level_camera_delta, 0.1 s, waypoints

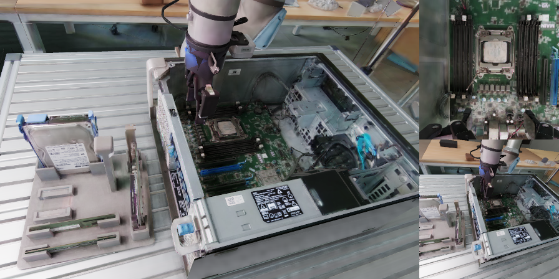R 30 387 417, 1 100 0, 29 0 -96, 68. Camera 496, 12 75 65, 99 -15 0

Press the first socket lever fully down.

R514515507500499500499
